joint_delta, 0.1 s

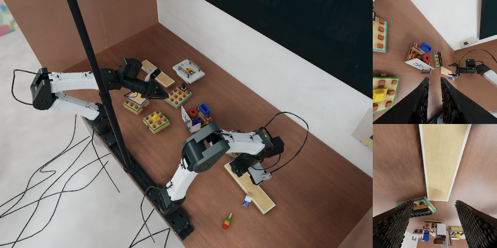R joints -18 111 78 -58 -15 78, 343 -318 69, 6 24 -97, -99 12 -4, 79. L joints -17 51 33 -13 22 -51, 267 100 213, 65 -60 -48, 1 -62 79, 24. Camera -168 -549 1070, 38 44 -81, 76 -65 0

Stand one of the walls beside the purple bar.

R494515488508497500501 L502502493498502502501
